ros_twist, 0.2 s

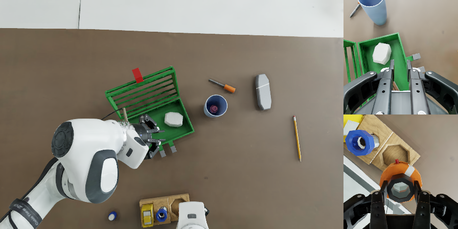R 228 -79 103, -2 -5 -100, 74 -67 2, 46. L 492 21 147, 8 -54 -84, -99 -14 0, 24. Camera 449 0 875, 16 -2 -99, 2 -100 2

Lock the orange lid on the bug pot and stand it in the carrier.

right_twist: {linear: {x: -0.001, y: 0.018, z: -0.024}, angular: {x: 0.00, y: -0.01, z: 0.00}}
right_gripper: {position: 0.006}
left_twist: {linear: {x: -0.002, y: 0.002, z: 0.004}, angular: {x: 0.00, y: 0.00, z: 0.00}}
left_gripper: {position: 0.024}
